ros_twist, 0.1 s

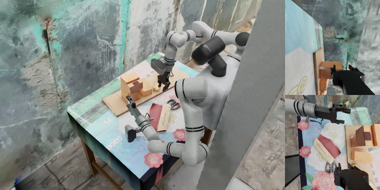R 293 15 152, 10 8 -99, 98 -17 9, 35. L 344 236 151, 95 -32 0, 0 0 100, 63. Camera -319 825 1040, 50 -53 -69, -72 -69 0

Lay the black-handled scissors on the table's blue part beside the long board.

right_twist: {linear: {x: -0.071, y: -0.066, z: -0.104}, angular: {x: -0.03, y: 0.17, z: 0.07}}
right_gripper: {position: 0.036}
left_twist: {linear: {x: 0.000, y: 0.000, z: 0.000}, angular: {x: 0.00, y: 0.00, z: 0.00}}
left_gripper: {position: 0.064}
